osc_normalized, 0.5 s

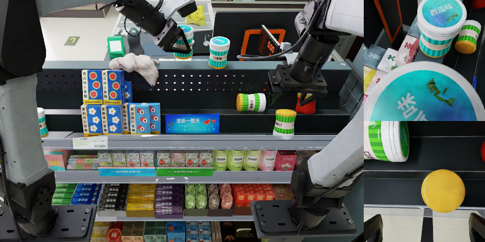R 253 -291 130, 14 6 -99, -2 -100 -6, 79. L 386 -28 216, 23 -69 -69, -94 -33 2, 49. Camera -244 -3 551, 71 -3 -70, -3 -100 1

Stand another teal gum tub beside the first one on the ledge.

[-0.011, -0.057, -0.034, -0.048, 0.011, 0.001, -0.59, 0.022, -0.013, -0.015, 0.026, 0.003, 0.008, 0.21]
